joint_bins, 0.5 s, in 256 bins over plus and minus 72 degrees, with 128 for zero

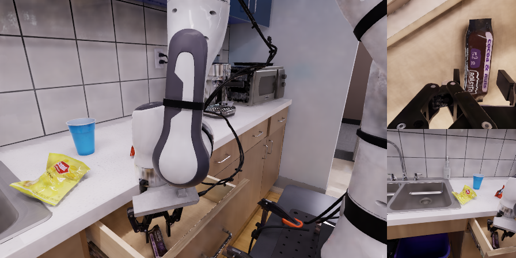R joints 6 32 1 -145 -18 177 56, 420 82 73, 1 0 -100, 55 84 1, 51. Camera 87 394 508, 55 -78 -31, -82 -58 0

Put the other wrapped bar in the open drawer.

98 87 158 116 167 106 98 224
